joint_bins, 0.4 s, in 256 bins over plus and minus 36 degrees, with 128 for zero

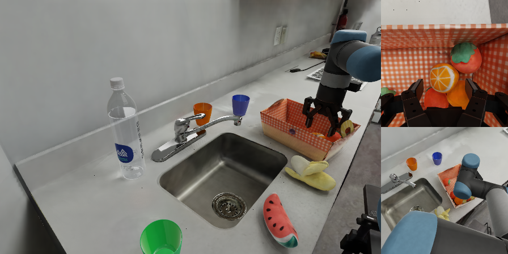R joints -236 -81 124 -132 -90 47, 366 -300 74, -1 0 -100, -97 22 1, 64. Camera 250 454 457, 59 -62 -51, -73 -68 -1

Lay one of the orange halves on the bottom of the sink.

128 137 133 115 128 128 192
